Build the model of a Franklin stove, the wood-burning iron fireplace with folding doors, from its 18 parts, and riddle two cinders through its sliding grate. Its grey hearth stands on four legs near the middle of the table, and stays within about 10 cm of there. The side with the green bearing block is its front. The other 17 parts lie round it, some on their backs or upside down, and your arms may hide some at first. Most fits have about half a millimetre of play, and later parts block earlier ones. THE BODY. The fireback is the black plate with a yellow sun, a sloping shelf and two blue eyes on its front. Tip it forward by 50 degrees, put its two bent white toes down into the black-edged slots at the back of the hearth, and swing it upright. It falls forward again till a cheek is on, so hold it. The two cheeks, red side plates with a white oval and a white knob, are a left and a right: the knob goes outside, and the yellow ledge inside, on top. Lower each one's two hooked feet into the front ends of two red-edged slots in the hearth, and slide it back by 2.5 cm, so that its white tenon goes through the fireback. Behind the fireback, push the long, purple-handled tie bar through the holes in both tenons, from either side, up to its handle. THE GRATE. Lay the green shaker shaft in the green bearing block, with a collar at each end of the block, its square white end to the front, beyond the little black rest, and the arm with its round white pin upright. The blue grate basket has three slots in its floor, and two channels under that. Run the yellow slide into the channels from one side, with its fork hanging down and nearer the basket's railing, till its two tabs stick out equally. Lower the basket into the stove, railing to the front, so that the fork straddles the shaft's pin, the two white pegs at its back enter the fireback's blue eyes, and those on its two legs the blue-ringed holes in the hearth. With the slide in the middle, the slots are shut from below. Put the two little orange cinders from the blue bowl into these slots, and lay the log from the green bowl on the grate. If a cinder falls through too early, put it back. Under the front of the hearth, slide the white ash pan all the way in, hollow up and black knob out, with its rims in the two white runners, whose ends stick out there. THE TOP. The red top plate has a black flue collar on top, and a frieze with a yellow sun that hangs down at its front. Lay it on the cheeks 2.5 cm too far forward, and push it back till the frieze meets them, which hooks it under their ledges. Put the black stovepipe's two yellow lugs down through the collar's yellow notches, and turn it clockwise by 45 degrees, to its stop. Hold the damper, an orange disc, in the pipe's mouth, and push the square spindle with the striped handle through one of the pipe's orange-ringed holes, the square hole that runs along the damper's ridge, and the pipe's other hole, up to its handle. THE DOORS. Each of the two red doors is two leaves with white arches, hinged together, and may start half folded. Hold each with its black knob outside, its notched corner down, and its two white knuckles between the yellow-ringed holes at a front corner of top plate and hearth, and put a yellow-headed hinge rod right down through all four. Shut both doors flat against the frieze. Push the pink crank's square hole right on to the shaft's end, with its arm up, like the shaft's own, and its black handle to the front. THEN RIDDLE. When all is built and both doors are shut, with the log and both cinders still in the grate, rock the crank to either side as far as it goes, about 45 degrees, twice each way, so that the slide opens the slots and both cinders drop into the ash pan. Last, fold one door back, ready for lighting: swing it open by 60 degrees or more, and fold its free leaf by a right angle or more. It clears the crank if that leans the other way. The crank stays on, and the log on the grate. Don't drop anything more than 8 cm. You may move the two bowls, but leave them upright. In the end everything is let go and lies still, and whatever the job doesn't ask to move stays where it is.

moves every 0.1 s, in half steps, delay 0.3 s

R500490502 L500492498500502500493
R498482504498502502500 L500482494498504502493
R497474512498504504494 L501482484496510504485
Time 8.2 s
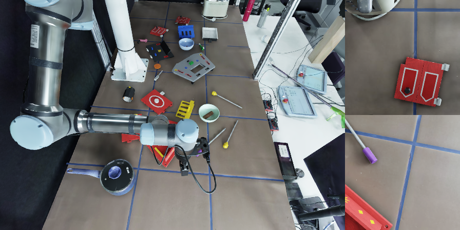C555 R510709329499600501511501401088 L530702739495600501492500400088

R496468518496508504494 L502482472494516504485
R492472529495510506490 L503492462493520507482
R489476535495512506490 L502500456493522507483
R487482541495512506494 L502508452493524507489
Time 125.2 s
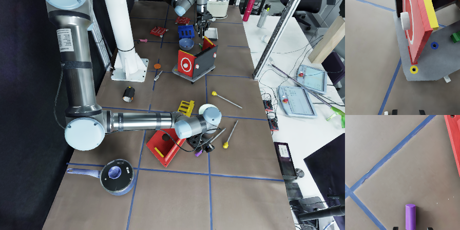C555 R539735360498600498433500574041 L558712591510597480404504472030

L511528539510500505500
L511528539508500505500
L511528541508500503500
L511530541508500503500
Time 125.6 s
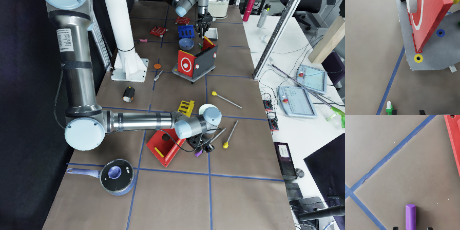C555 R539735360498600498433500574041 L559716596507599486404503472030

L510530543508500503500
L510530543508500503500
L510530543506498503500
L510530543506498503500
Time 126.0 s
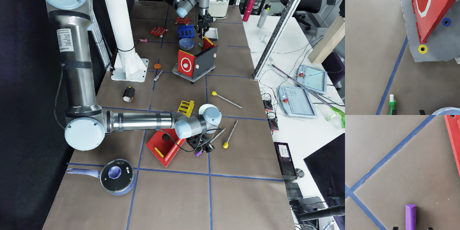C555 R539735360498600498433500574041 L560719600505599489404502472030

L510530543506500503500
L509530541506500503500
L509528539504500504500
L509526535504500502500
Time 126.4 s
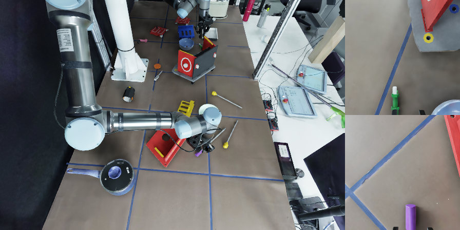C555 R539735360498600498433500574041 L561723605504600492404502472030

L509524533
L507522532504500502500
L506520530
L506518526
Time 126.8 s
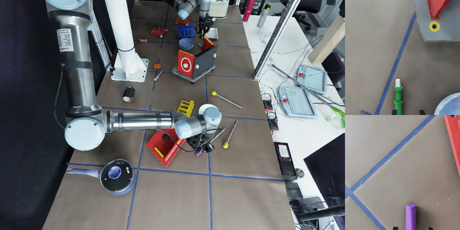C555 R539735360498600498433500574041 L561727609503600494404501472030

L506516524504500502500
L506514522
L506512520
L505510518
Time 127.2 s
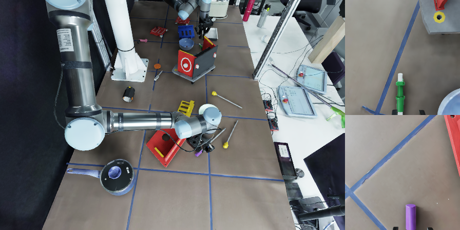C555 R539735360498600498433500574041 L562729612502600496404500472030

L505508518
L505508516
L505508514502500500500
L505508514
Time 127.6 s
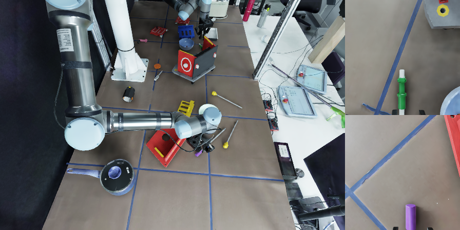C555 R539735360498600498433500574041 L562731614501600497404500472030

L505508512
L503506512
L503506510
L503506510502500502500
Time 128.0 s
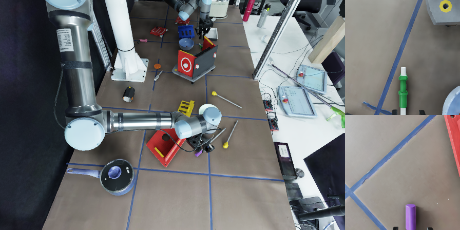C555 R539735360498600498433500574041 L562732615501600497404500472030

L503506510
L503506508
L503506508
L502504506
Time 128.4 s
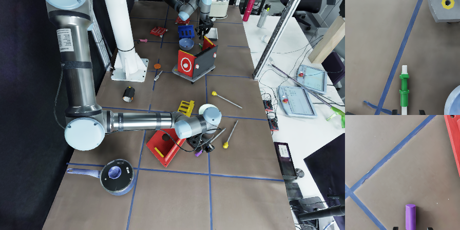C555 R539735360498600498433500574041 L563733616501600498404500473030

L502504506502500500500
L502504504
L502506504
L502506504
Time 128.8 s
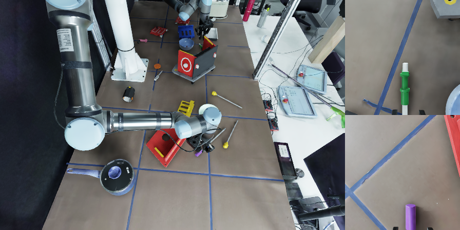C555 R539735360498600498433500574041 L563734617500600499404500473030

L500504502
hold
hold
hold
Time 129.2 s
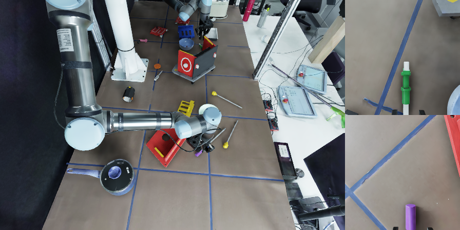C555 R539735360498600498433500574041 L563735618501600499404500472030

R500512500 L502512500
R500524500 L502524500
R498536500 L502536500
R498538500 L502536498
R498542500 L500540498
R500544500 L500542498
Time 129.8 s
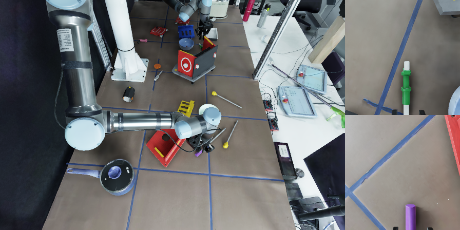C555 R538736360498600498433500574041 L563736618501600499404500473030

R500546500 L500546498
R500548498 L500548498
R500548498 L500548498
R498548498498502502500 L502548498
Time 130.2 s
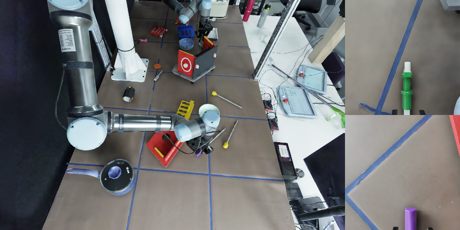C555 R538741360498600498433500574041 L563741618501600499404500473030

R498546500 L502546498
R498544500 L502544500
R500538500 L500538500
R500534500 L500534500
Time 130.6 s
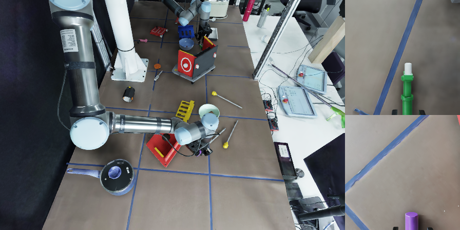C555 R538747360498600498433500574041 L563747618501600499404500473030

R500524498 L500524498
R500516498 L500514498
R500508498500500500460 L500508498500500500470
R502504500500500500460 L500504498500500500470
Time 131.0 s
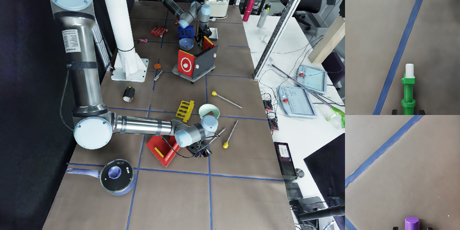C555 R538751360497600498433500575041 L563752618501600499404500473030

R502502500500500500460 L500502498500500500470
L500500498
R500502500500500500472 L500500500500500500483
R500500500500500500481 L500498500500500500486
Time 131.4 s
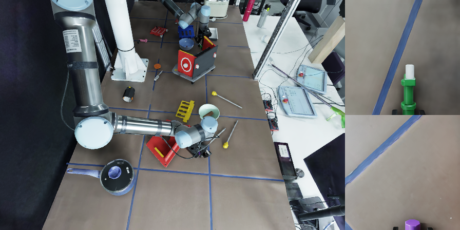C555 R538753360497600498433500575035 L563753618501600499404500473024

R500500500500500500481 L500498500500500500486
R500500500500500500481 L500498500500500500486
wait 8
R498492500 L502494502
R498484500 L502486502
R498472500 L502474502
R500462500 L502464502
R502454498 L500456502
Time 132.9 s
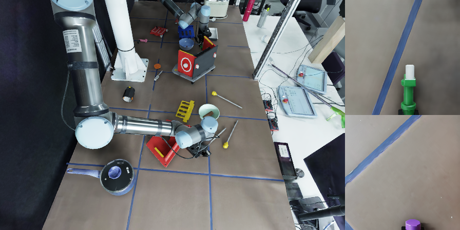C555 R538753360497600498433500575019 L563753618501600499404500473015

R502450498 L500452502
R500448498 L500452502
R500446498 L500450502
R500448500 L500452502
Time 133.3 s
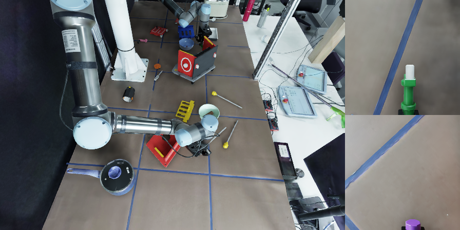C555 R538749360497600498433500575019 L563749617501600499404500473015

R500454500 L500458502
R502460500 L500464502
R502472500 L500476502
R502480498 L500484502
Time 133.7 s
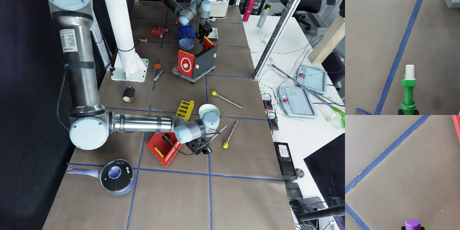C555 R538744360497600498433500575019 L563744617501600499404500473015

R500488498 L500492502
R500492498 L500496502
R500494500
R500496500
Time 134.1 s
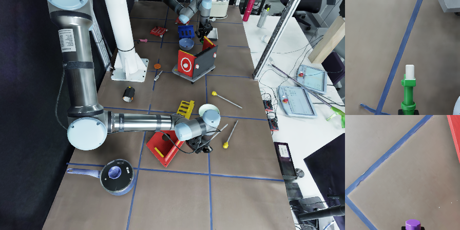C555 R538740360497600498433500575019 L563740617501600499404500473015

hold
hold
hold
hold
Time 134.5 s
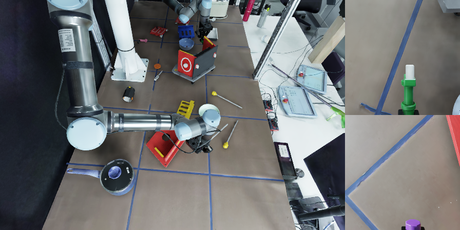C555 R538739360497600498433500575019 L563739618501600499404500473015

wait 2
R500492502
R500482504
R499474512
R497468518
R496466526
R494466529498500500490
R493468533
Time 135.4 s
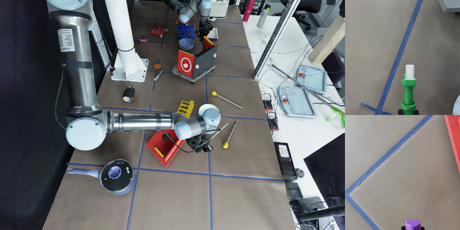C555 R538737360497600498433500575019 L563739618501600499404500473015

R491472535
R487474539496500500490
R487478541
R486478543
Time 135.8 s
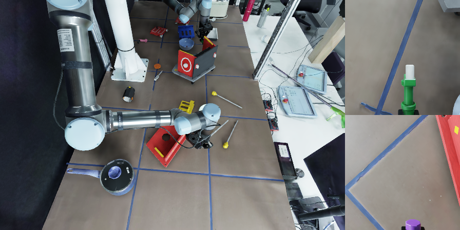C555 R537733364497600498433500575019 L563739618501600499404500473015

R485480541496500502490
R483482542
R481484542
R482486544496500502490
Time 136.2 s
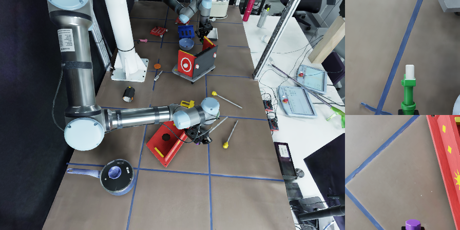C555 R536730368497600496433501575019 L563739618501600499404500473015

R480486544
R480486544496500502490
R478486544
R478488544496500502490
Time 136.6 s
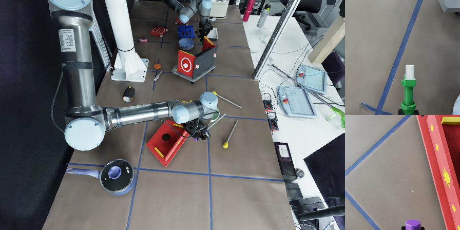C555 R534728373496600495433501575019 L563739618501600499404500473015

R479488542
R477490542496500502490
R475490542
R473492542496500502490
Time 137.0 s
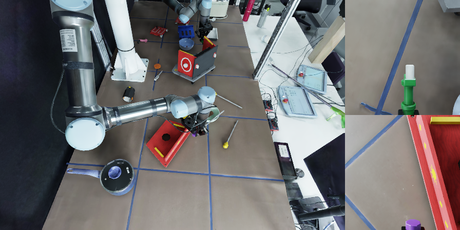C555 R532726378496600494433502575019 L563739618501600499404500473015

R473492542496500502490
R473492542496500504490
R473492540
R473492540496502504490
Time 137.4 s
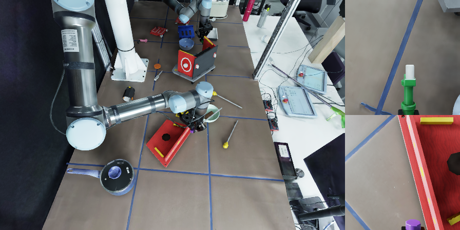C555 R529725383495600493433502575019 L563739618501600499404500473015

R473492540
R471494541496502502490
R471494541
R471494541496500502490
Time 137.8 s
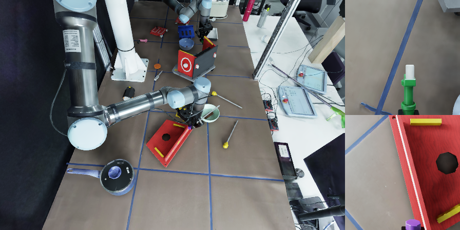C555 R526723388494599491434502575019 L563739618501600499404500473015

R471494541
R471494541496500502490
R471494541
R469494541496500502490
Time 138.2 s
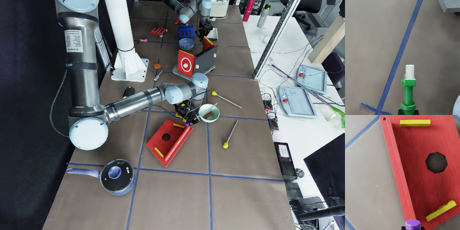C555 R523722393493599490434503575019 L563739618501600499404500473015

R471494541
R471494541
R471494541496500502490
R471494541
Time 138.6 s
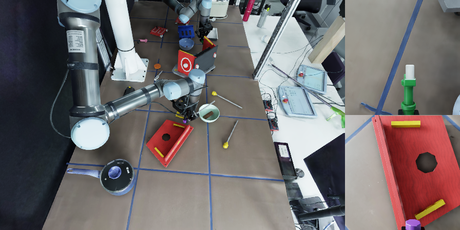C555 R520722397492599489434503575019 L563739618501600499404500473015

R471494541
R471494542
R471494542496500500490
R471494542
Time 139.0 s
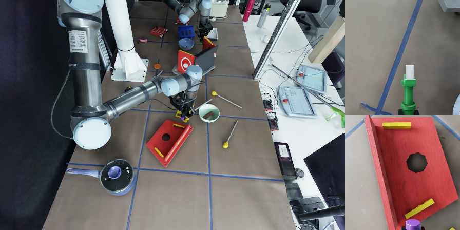C555 R516721402491599488434503575019 L563739618501600499404500473015

R473494540
R473494540
R473494542
R473494542
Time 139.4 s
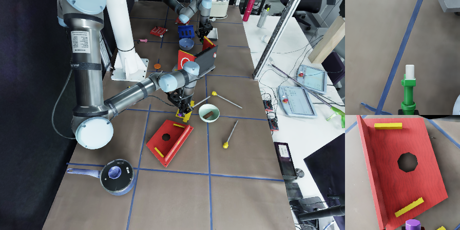C555 R513720407491599487434504575019 L563739618501600499404500473015

R473494542
R474494544
R474492544500500498490
R474492544
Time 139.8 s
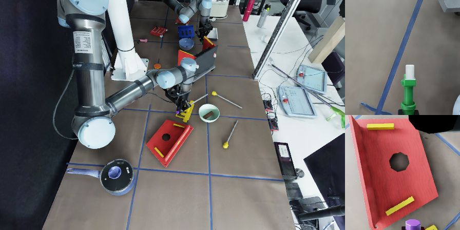C555 R510719412491599486434505575019 L563739618501600499404500473015

R475492542
R473494542
R473494540502500498490
R473494542
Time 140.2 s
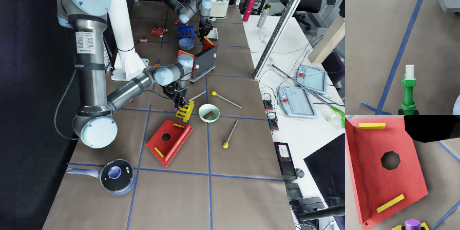C555 R507718417491599486434505575019 L563739618501600499404500473015

R473492542502500496490
R473492542
R473492542504500496490
R473494542
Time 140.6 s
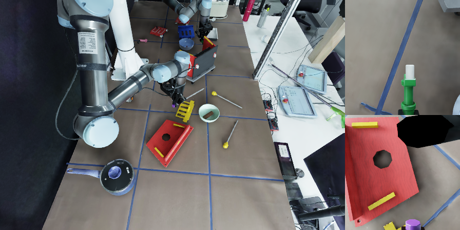C555 R503717422492599487434505575019 L563739618501600499404500473015

R473494542
R471494541504498498490
R471494541504498496490
R471494541506498496490
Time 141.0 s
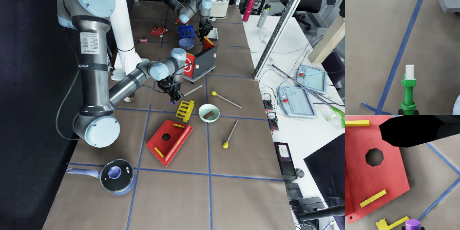C555 R500716427494599488434505575019 L563739618501600499404500473015

R469494541506498496490
R469494541506498496490
R469494541506500498490
R469496541506500498490
